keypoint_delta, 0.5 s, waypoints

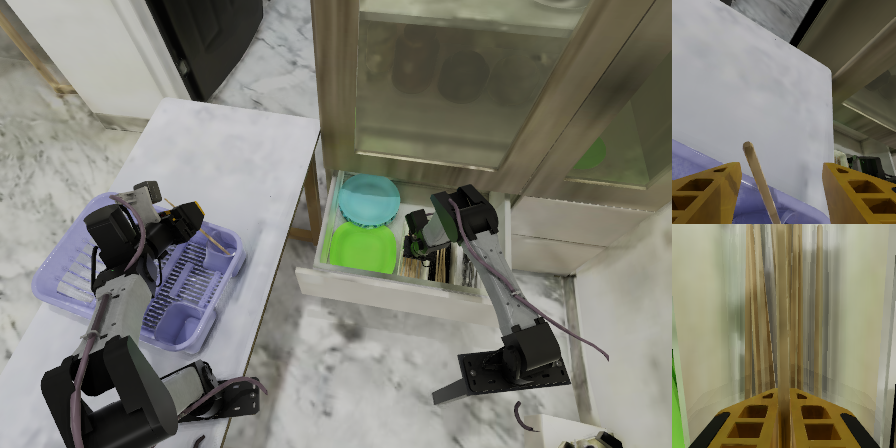R 233 1194 536, 1 95 31, 98 5 -20, 3. L -333 706 417, 26 44 86, 88 -47 -2, 50. Camera 860, -2 88 47, 100 2 0

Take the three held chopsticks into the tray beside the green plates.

R497499506511499504502498505 L500500500496502500504498500
